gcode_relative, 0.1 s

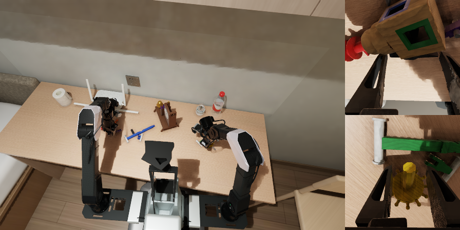R 334 -219 44, 28 -1 -96, 74 -63 23, 36. L 364 369 26, -17 18 -97, -40 -91 -10, 58. Camera -130 -29 989, 56 2 -83, 5 -100 2

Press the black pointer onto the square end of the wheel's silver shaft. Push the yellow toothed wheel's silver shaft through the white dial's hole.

T1 G91 G1 X-0.4 Y-1.0 Z-0.3 A-0.3 B0.0 C-0.2 S35.1
T2 G91 G1 X0.0 Y0.0 Z0.0 A0.0 B0.0 C0.0 S57.1
